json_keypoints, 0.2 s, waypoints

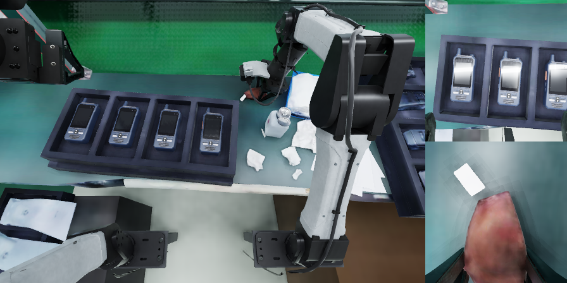R 449 -162 15, -5 27 -96, 100 8 -3, 43. L 275 257 305, 48 1 -88, -1 -100 -2, 98. Camera 47 -3 546, 40 -1 -92, 0 -100 1
{"right": {"points": [454.5, -195.1, 130.6, 417.5, -164.7, 16.1, 480.1, -159.9, 14.4]}, "left": {"points": [217.5, 255.3, 410.3, 274.1, 197.8, 303.6, 275.0, 316.0, 305.9]}}

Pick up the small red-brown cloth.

{"right": {"points": [457.7, -195.1, 198.6, 443.1, -164.0, 83.2, 463.0, -162.5, 82.8]}, "left": {"points": [217.4, 255.3, 410.4, 274.1, 197.8, 303.7, 275.1, 316.0, 306.0]}}
